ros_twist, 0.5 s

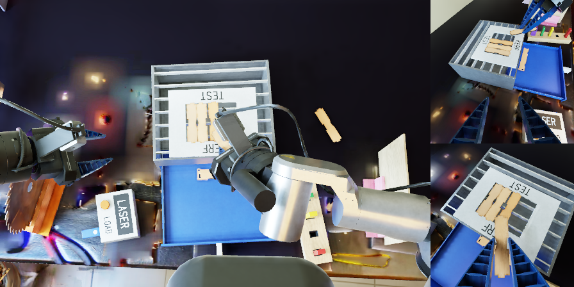R 379 -19 154, 47 33 -82, 58 -82 0, 20. L 364 226 187, 28 -75 -60, -94 -34 0, 45. Camera 134 2 1142, 25 1 -97, 2 -100 0

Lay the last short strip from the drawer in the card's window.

right_twist: {linear: {x: 0.084, y: 0.003, z: -0.028}, angular: {x: -0.01, y: 0.01, z: -0.71}}
right_gripper: {position: 0.014}
left_twist: {linear: {x: 0.000, y: 0.000, z: 0.000}, angular: {x: 0.00, y: 0.00, z: 0.00}}
left_gripper: {position: 0.046}
